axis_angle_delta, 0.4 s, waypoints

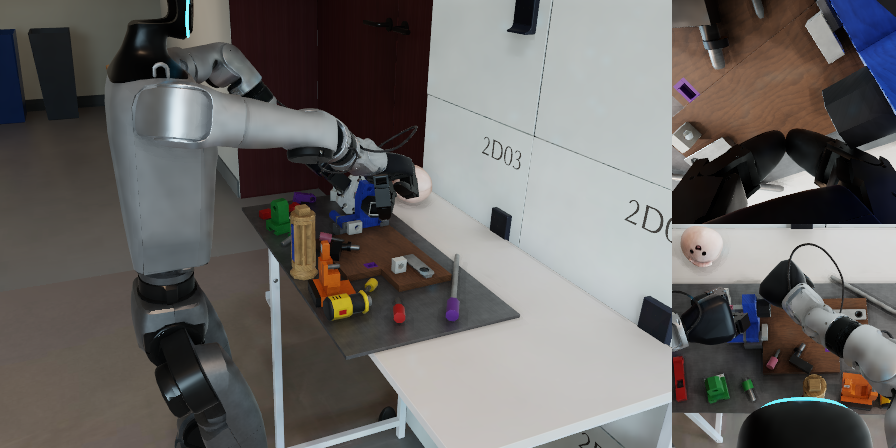R 389 25 66, 6 -24 -97, 57 81 -17, 0, tips -13 84 122, -12 91 121, -50 44 58. L 356 160 82, 59 3 -81, 1 -100 -2, 9, tips 6 76 120, 9 92 126, 46 41 54. Camera -90 -920 514, 34 85 -40, 93 -37 1

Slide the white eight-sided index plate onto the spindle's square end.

right position: 0.0 0.0 0.0; rotation: -0.89 0.45 -0.07 0.1; thumb: 0.0 0.0 0.0; index: 0.0 0.0 0.0; middle: 0.0 0.0 0.0
left position: 0.0 0.0 0.2; rotation: -0.33 -0.09 -0.94 0.6; gripper: 0.0; index: 0.0 0.0 0.0
